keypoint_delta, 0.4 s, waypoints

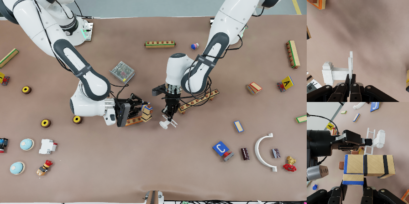R -65 902 315, 82 54 19, -29 69 -67, 31. L 73 960 260, -6 80 -60, 68 47 56, 5. Camera 1038, -2 94 35, 100 2 0

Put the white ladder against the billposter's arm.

R506507488489523478507480518 L485491539491476468502474474
